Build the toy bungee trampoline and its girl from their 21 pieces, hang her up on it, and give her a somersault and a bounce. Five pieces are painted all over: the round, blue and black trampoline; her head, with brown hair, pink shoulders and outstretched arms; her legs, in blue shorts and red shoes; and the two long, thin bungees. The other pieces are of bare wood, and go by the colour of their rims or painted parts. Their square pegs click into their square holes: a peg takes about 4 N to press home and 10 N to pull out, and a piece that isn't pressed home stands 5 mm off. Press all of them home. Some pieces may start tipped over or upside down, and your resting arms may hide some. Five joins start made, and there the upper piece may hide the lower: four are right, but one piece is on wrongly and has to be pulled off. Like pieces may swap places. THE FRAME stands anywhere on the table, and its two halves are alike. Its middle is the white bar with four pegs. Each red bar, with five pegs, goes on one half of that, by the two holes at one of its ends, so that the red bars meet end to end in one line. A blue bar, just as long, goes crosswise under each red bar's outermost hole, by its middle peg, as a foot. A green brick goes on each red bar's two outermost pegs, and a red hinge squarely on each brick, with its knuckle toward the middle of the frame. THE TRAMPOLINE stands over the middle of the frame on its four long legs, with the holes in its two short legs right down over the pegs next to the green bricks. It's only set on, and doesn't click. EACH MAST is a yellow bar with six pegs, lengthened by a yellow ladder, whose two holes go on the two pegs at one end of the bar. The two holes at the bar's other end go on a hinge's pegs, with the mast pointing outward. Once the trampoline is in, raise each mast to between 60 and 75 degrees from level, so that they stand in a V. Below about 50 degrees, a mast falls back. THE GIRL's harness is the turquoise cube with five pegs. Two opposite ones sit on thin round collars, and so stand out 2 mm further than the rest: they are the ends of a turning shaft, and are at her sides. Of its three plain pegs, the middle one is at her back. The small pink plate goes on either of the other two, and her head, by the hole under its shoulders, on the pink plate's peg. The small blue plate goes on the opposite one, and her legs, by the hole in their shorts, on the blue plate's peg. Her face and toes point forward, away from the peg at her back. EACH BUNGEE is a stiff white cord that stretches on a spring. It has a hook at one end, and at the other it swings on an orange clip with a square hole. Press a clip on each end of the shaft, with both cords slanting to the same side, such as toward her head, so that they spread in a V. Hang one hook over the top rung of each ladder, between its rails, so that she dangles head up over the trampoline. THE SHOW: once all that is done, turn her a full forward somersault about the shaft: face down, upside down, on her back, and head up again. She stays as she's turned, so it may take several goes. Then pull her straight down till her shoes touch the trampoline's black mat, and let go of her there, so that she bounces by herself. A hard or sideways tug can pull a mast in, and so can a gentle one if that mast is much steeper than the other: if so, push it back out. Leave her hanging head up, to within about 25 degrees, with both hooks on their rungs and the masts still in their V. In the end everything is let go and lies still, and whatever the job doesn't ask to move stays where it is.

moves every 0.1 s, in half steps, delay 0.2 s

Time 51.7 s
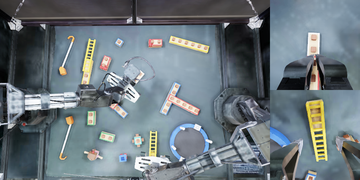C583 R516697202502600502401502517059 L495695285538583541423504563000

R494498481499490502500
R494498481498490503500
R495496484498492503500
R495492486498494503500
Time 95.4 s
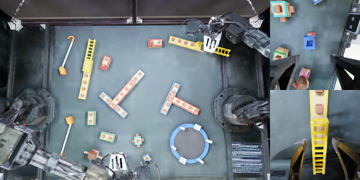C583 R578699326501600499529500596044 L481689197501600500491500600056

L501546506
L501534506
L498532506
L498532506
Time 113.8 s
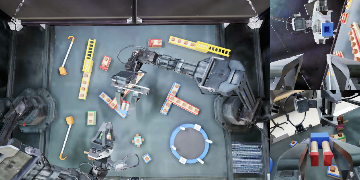C583 R486671250473508404408525529030 L471670241527492596476403498043

R509478467507490483490 L428490517
R509496460511490481490 L428490521
R512510457515488476490 L421492527501498498500
R511510461514490481490 L430494525
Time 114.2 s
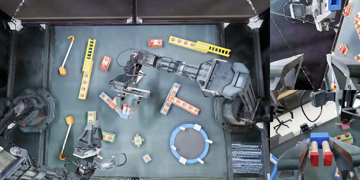C583 R488669245478513403409533525030 L458668242528492596475403499043

R514516453518488479490 L455496517
R516520450522488474490 L480498510
R520526445525488469490 L490498507
R521526444527488470490 L493498507
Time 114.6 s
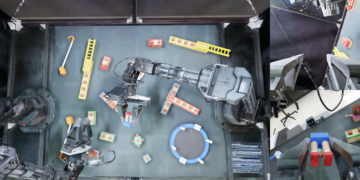C583 R491671237488525404413544522030 L449667245528492596475403499043

R524528446530490472490 L493498507
R524528450532490474490 L493500507
R526530454532492474490 L493500507
R525534456533494475490 L494500505
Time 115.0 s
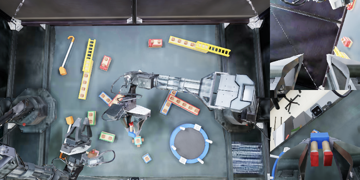C583 R495676227501541409422557525030 L449667245527492596475403499043

R527532460534496477490 L494500505
R527532463535496479490 L494500505
R527532466537498480490 L494500505
R527532466539498481490 L494500505
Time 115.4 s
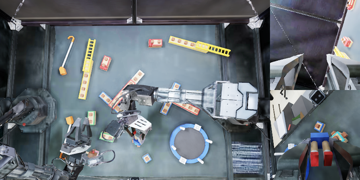C583 R500681219512557419431563534030 L449667245527492596475403499043

R525532469541500485490 L495498504
R524530470542500486490 L498500503
R522528474543502489490 L498500503
R519528477543504492490
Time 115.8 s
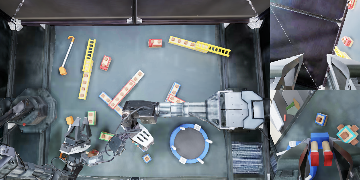C583 R505686213521572434438562549030 L448667246527491596475403498043

R515524479543506499490
R515524479542506501490
R511520481542506503490
R509520481542508506490
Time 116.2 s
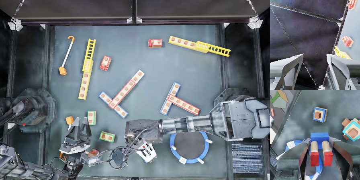C583 R509690208523586454444551565030 L448667246527491596475403498043

R504516481542508511490
R500514480541508515490
R495512479539510521490
R494510478537510524490
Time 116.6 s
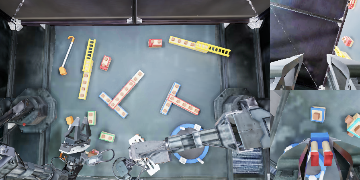C583 R512693204519595476447531579030 L448667246527491596475403498043

R493506485523504516490
R493510493513502512490
R491516499510504510490
R488520499510504510490
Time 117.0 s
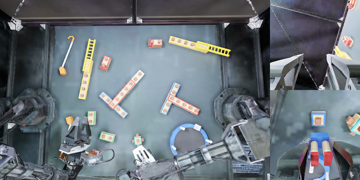C583 R512694200508599493448511585030 L448667246527491596475403498043

R492520494509502509490
R493520493509502509490
R494524495509502509490
R492522497507502507490
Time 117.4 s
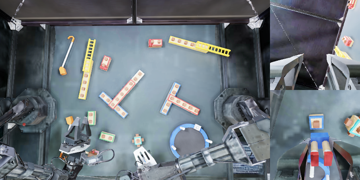C583 R511696200503600497450504586030 L448667246527491596474403498043

R494518498505500504490
R494514501
R495514504
R495514504
